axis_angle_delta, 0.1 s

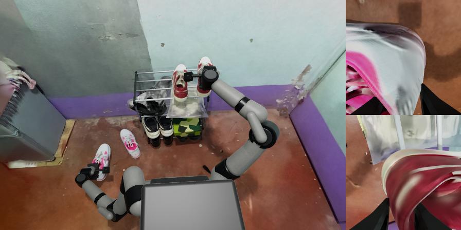R 512 -174 697, 24 -5 -97, 95 -19 25, 25. L 263 540 163, 10 7 -99, -99 -3 -11, 32. Camera -129 15 1448, 54 -1 -84, -6 -100 -2

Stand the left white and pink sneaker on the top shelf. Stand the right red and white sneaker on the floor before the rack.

right position: 0.1 0.0 0.2; rotation: 0.39 -0.77 0.50 0.4; gripper: 1.8
left position: 0.3 0.0 0.2; rotation: -0.35 -0.93 -0.14 1.0; gripper: 2.6
